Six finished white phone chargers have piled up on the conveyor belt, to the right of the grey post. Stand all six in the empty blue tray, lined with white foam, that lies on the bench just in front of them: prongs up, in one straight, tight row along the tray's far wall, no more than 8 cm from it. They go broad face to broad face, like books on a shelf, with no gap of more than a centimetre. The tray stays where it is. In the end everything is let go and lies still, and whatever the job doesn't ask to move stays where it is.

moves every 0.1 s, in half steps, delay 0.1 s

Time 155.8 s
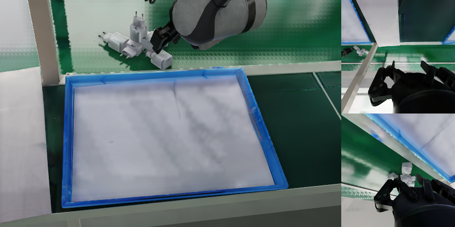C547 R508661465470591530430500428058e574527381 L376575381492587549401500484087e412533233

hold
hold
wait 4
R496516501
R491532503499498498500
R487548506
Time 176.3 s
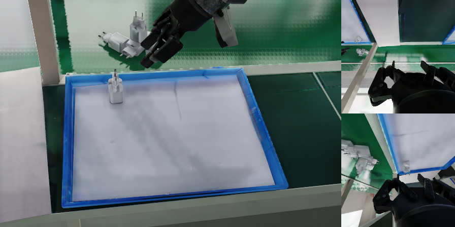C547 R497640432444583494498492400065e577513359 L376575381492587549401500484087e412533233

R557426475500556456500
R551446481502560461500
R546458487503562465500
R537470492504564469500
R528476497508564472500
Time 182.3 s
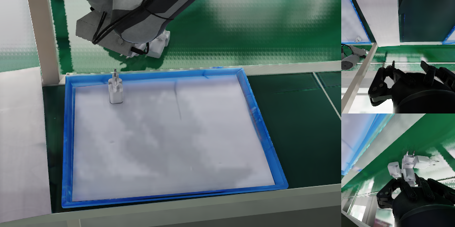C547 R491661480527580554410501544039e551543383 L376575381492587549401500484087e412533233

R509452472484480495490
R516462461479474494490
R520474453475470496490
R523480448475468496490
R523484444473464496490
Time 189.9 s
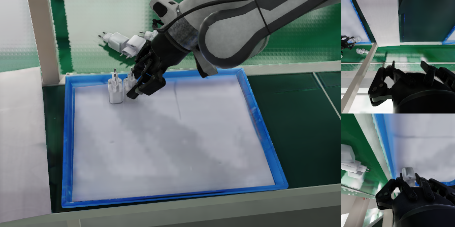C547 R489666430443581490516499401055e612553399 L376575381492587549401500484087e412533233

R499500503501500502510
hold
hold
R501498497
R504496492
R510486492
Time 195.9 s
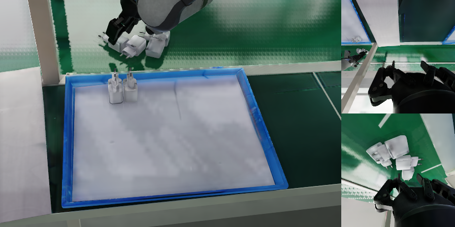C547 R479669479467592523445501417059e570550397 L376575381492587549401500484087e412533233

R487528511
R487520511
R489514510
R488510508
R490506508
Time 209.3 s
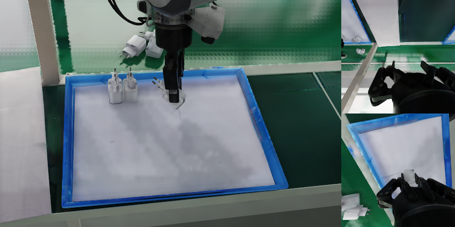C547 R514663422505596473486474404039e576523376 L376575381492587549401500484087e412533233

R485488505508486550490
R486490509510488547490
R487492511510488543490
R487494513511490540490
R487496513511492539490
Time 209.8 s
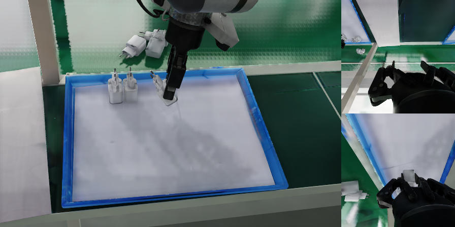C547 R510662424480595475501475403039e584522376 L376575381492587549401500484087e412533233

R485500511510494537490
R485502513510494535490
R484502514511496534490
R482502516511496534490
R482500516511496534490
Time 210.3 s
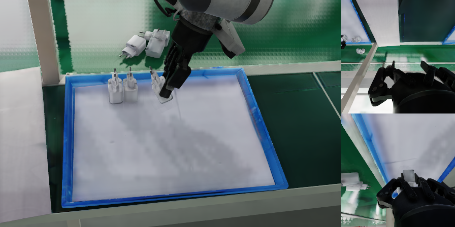C547 R507662426464590478509480402039e591524379 L376575381492587549401500484087e412533233

R485498518511498534490
R485496518511498534490
R485494518511498534490
R485492518511500534490
R485490518511500534490
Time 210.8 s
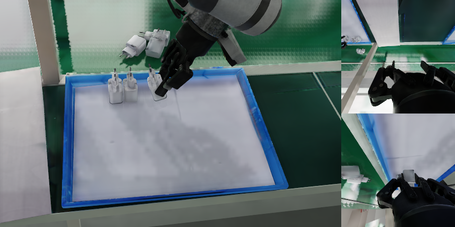C547 R504662427449584480515486402039e601529385 L376575381492587549401500484087e412533233

R485488518511502534490
R485488518511502534490
R485486518513502534490
R483488518513504532490
R483490518513504532490
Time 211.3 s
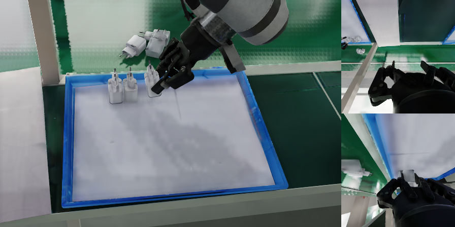C547 R501661429435574483517493402039e612539390 L376575381492587549401500484087e412533233

R480504515511504528490
R477516512510504522490
R475524508508504516490
R478530510508504512490
R486522515509502508490
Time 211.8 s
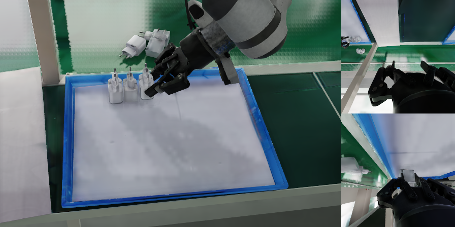C547 R498665429428567485517495401039e618547394 L376575381492587549401500484087e412533233

R494516519509502503490
R498508520509502501490
R501504521511502501490
R503502520511500501490
R504502518511500501490
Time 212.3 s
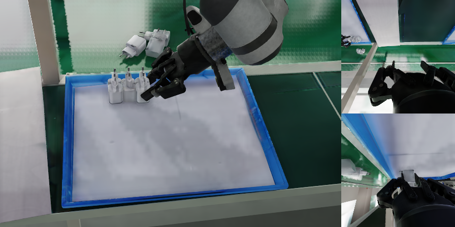C547 R496666429427566486516497401039e619551396 L376575381492587549401500484087e412533233

R503502514506500500490
R503502508
R501502504
hold
hold
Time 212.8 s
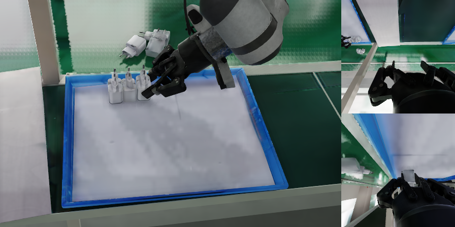C547 R497666431427567488516499401039e619552397 L376575381492587549401500484087e412533233

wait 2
R499504503
R497508505501500497490
R499510504
R499510503
R498506501
hold
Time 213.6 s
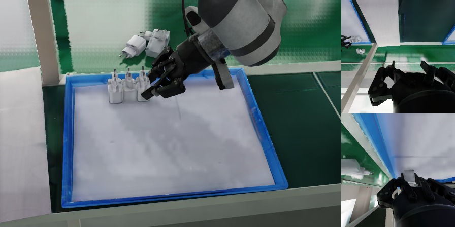C547 R497668431427568488516500401039e618552397 L376575381492587549401500484087e412533233

hold
hold
R500500500500502500526
R500500500500502500526
R500500500500502500526
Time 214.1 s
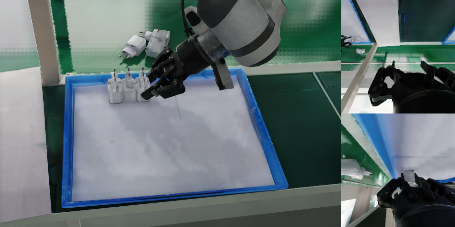C547 R496668432427568488516500401046e618552397 L376575381492587549401500484087e412533233

R500500500500500500519
R501500497500500500510
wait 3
R504498492
R507496489
R516486490
R525476494
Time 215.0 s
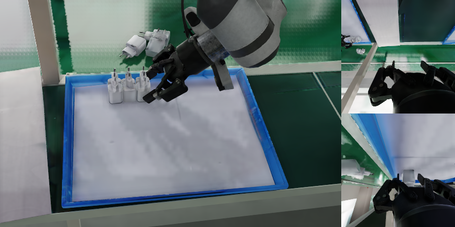C547 R496668431427568488516500401065e618552397 L376575381492587549401500484087e412533233

R537462498
R548450499
R556442496
R561438492
R558440495503490491500
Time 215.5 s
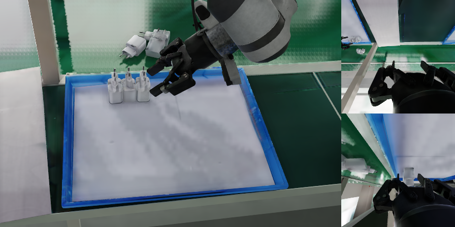C547 R502662434426566491514501401065e622548393 L376575381492587549401500484087e412533233

R553442501512484485500
R536450513527474472500
R525458523538464462500
R515464531545454453500
R507470540550450447500
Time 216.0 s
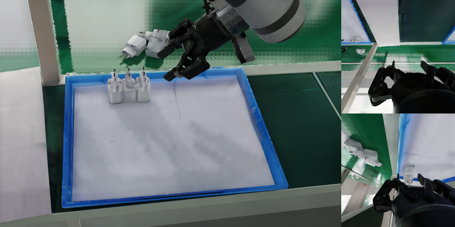C547 R506654438435575493529516406065e617537386 L376575381492587549401500484087e412533233

R510472549552446442500
R514470554554444442500
R523468556552442442500
R527466556551442443500
R532468557546444442495
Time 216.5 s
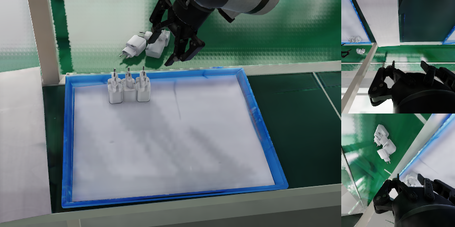C547 R504651448466594506571530437065e594524380 L376575381492587549401500484087e412533233

R532472559544448443495
R525478563540456444493
R520484565537466446500
R511494572535478448495
R505502577535486453500
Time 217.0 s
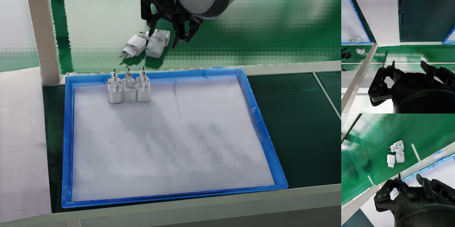C547 R506649459494596526594515469055e579523376 L376575381492587549401500484087e412533233

R498510581533496459500
R491522581528502465500
R491530579526506470500
R489534580523508475500
R491536575521510480500
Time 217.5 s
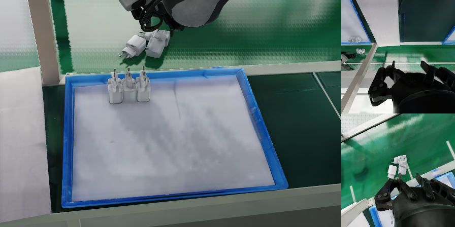C547 R504653470511589544597500475054e569528379 L376575381492587549401500484087e412533233

R494538570518512484500
R499534555513512489500
R504530545509510495500
R508518531506510498500
R510506524504510499500
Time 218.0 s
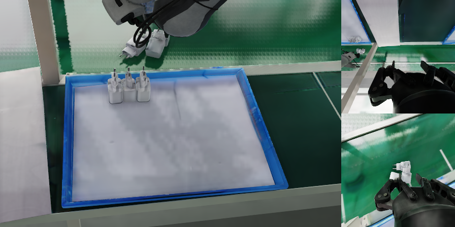C547 R503660477516586548596496474054e563535383 L376575381492587549401500484087e412533233

R508498518504510499500
R507492515504510499500
R508492512504508499500
R510494509502508499500
R509496508502508499500
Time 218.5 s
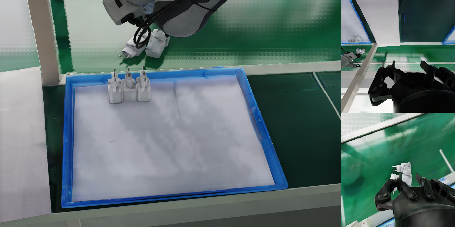C547 R503660478517586549596497472054e563536384 L376575381492587549401500484087e412533233

R506498504
hold
hold
hold
hold
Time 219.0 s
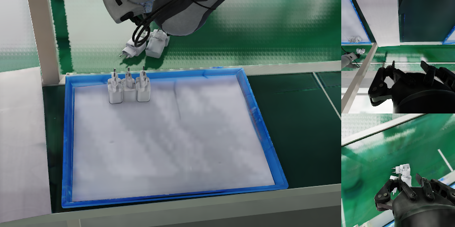C547 R504659479519585549595497470054e562536384 L376575381492587549401500484087e412533233

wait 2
R498502501508494499500
R497504503518490498500
R497512505516490499500
R499520503511492501500
R502528506503494503500
R504532513501494504500
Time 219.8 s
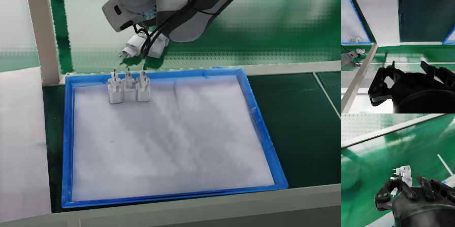C547 R504662481520580556596496472054e560538384 L376575381492587549401500484087e412533233

R503532516499496504500
R499530517499496504500
R494524515499496504500
R492518513501494504500
R491514505501494504500
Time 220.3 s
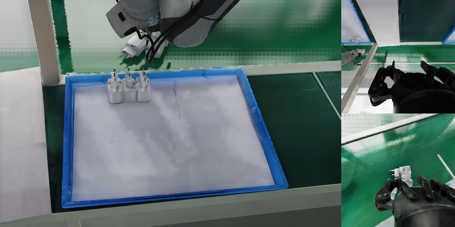C547 R506666483520580556596496472054e559540386 L376575381492587549401500484087e412533233

R489510499502496506500
R489510491500496506500
R486510484499496504500
R487512479499496504500
R489514474
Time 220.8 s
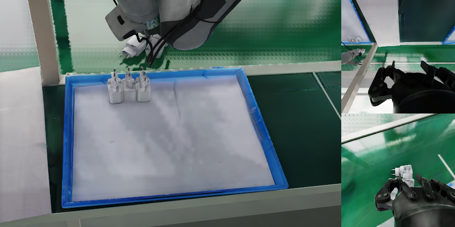C547 R504668482519580556596497472054e558541386 L376575381492587549401500484087e412533233

R492514471
R494514468
R497510473
R499506479
R501504485
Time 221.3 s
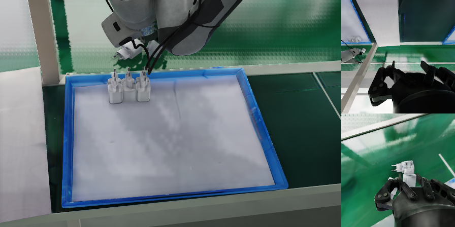C547 R503669479519580556596497472054e557541386 L376575381492587549401500484087e412533233

R503502489
R503502489
R503500491
R501498491499498503460
R503494495501498502460
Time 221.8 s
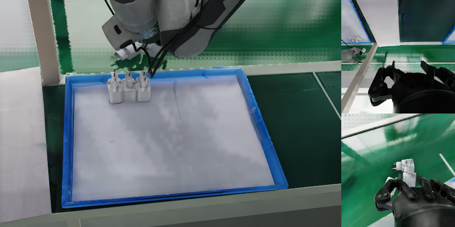C547 R503671478518581556596498473051e557541386 L376575381492587549401500484087e412533233

R501492497500498500460
R502492499500500500460
R503494501500500500461
R503496501500500500461
R503498501500500500461
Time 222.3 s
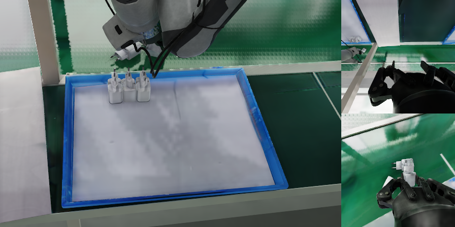C547 R503670477517581557597498474039e558540385 L376575381492587549401500484087e412533233

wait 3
R500482500
R500462500
R508446474495518510490
R515438444487534519490
R523450412482552527490
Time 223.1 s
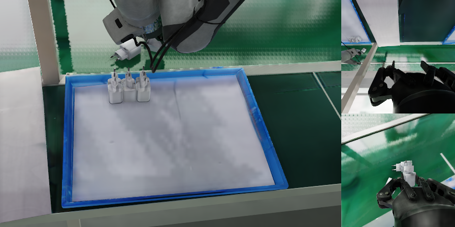C547 R503663475517583553594504465039e560535382 L376575381492587549401500484087e412533233

R531462391479564530490
R536476387480568528490
R539486390480566523490
R538490399483562518490
R535494404484560516490
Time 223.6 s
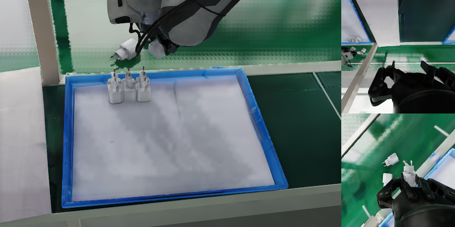C547 R508659458518591537571514431039e565526375 L376575381492587549401500484087e412533233

R532496407484558514490
R529498410485558511490
R529500410484556510490
R527502411485556507490
R528502406485558505490
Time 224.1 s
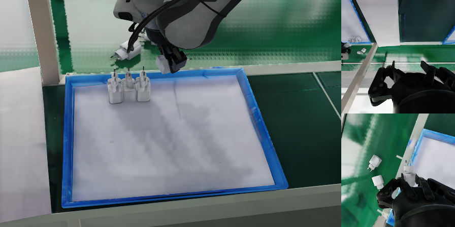C547 R513660444519595524544513411039e568522371 L376575381492587549401500484087e412533233

R528502402485562505490
R530502395484566503490
R534502387484570501490
R530514401485560499490
R523526418487550498490
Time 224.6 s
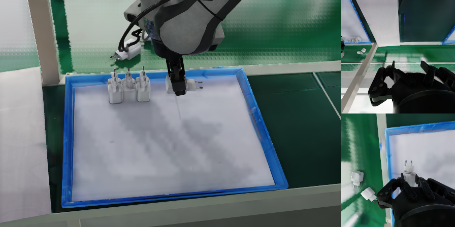C547 R519663426522597506501506400039e569519367 L376575381492587549401500484087e412533233

R514536447491532497490
R506542466493518498490
R496532482494508500490
R490524491496504499490
R488518496
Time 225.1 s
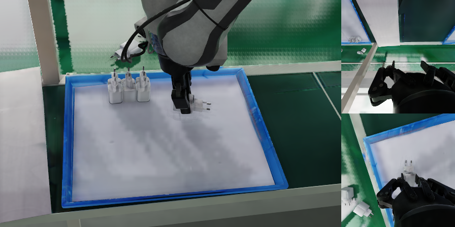C547 R522667420524597501491503400039e569519366 L376575381492587549401500484087e412533233

R487512500
R487512500
R487510500
R487510500
R486508503
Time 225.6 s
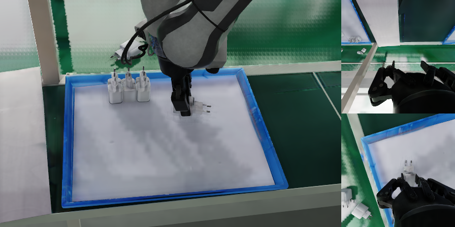C547 R522668420524597500491503400039e568520367 L376575381492587549401500484087e412533233

R488504502
R492502501
R495500497
R499498496
R501496497
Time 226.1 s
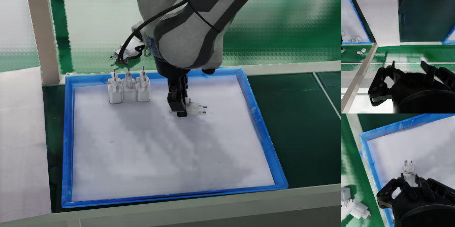C547 R520669420523597500491502400039e568520369 L376575381492587549401500484087e412533233

R504496499
R504496499
R506496498
R506496498
R506496498
R504496499
R504496499
R502496499
R502496499
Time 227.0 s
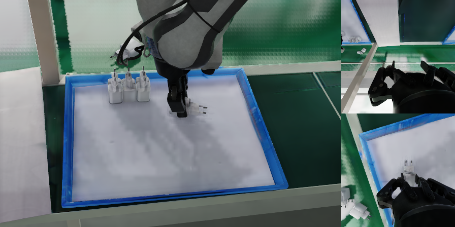C547 R520669420524597500491502400039e568520369 L376575381492587549401500484087e412533233

R502496499
R502500499
R502506499
R502508499
R502508499
R502508499
R502508499
R502508499500500500525
R502506499500500500525
R502508499500500500525
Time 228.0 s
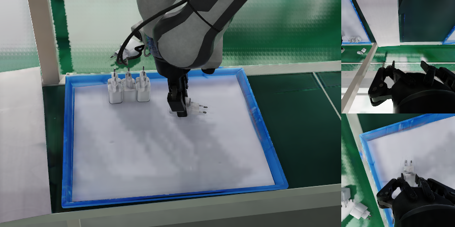C547 R520669420524597500490502400051e568520369 L376575381492587549401500484087e412533233

R502508499500500500518
R500506500501500502509
R501504502
R497502503501500508500
R494500502501498516500
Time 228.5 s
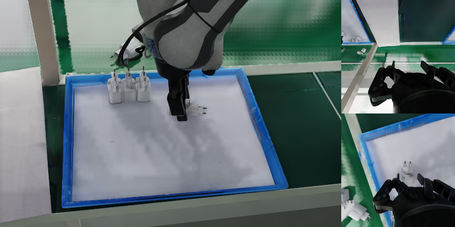C547 R521670420523597500490502401064e568520369 L376575381492587549401500484087e412533233

R494496502503498527500
R498492501501498535500
R502484499502498544500
R503478497503496547500
R505476496505496547500
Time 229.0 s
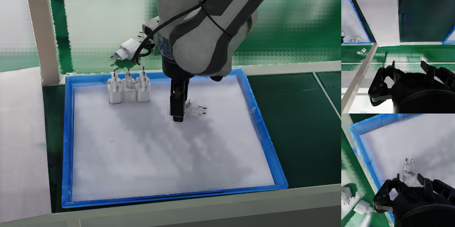C547 R518671421502600501488501401064e573520370 L376575381492587549401500484087e412533233

R504476494504496545500
R504478494504494539500
R503482497505494534500
R502486499506494532500
R497490499506496532500
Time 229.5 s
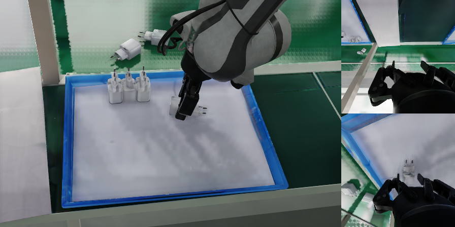C547 R519669420476597503489500401064e585519373 L376575381492587549401500484087e412533233

R494496500504496532500
R492498501505496534500
R491500503505496534500
R489498504505496534500
R487498504505496534500
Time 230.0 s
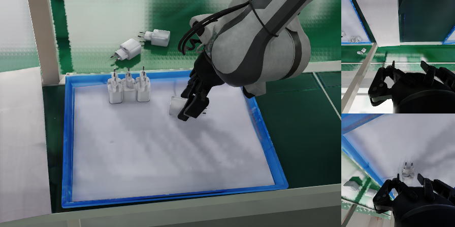C547 R520670420462592504488500401064e596523378 L376575381492587549401500484087e412533233

R483494506504496532500
R483494506506494530500
R483492506504494526500
R485490505504496520500
R487486506505496515500
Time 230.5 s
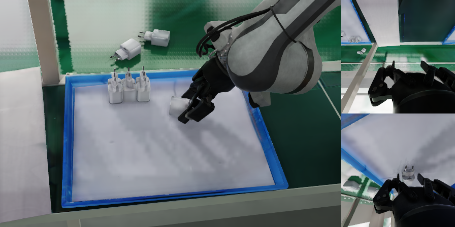C547 R519671419449586504488497401064e608531385 L376575381492587549401500484087e412533233

R487484506508496510500
R490484508507496508500
R492484507508494506500
R496488506506496504500
R501494504503498503460
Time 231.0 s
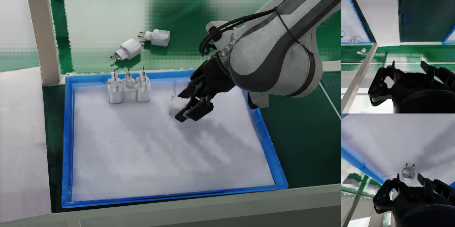C547 R517669420446584505490500401064e611533386 L376575381492587549401500484087e412533233

R503498501501498502460
R502500499500500500460
R499502498500500500460
R497502499500500500460
R497502499499500498461
